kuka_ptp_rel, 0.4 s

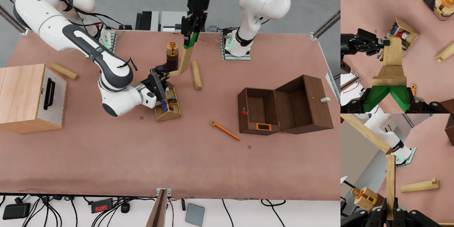R joints 1 45 42 -88 38 103 -73, 401 10 267, -69 62 -38, 68 36 -64, 13. L joints -26 -19 -26 -121 9 123 73, 355 109 451, 41 -9 -91, -69 62 -38, 61. Camera 836 32 936, -32 -1 -95, -2 100 0

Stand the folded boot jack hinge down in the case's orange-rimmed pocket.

R: PTP_REL {A1 -0.20, A2 -3.89, A3 -0.71, A4 -2.99, A5 2.32, A6 -0.78, A7 12.40}
R: GRIP(0.0)
L: PTP_REL {A1 0.00, A2 0.00, A3 0.00, A4 -0.03, A5 0.00, A6 0.00, A7 0.27}
L: GRIP(20.6)
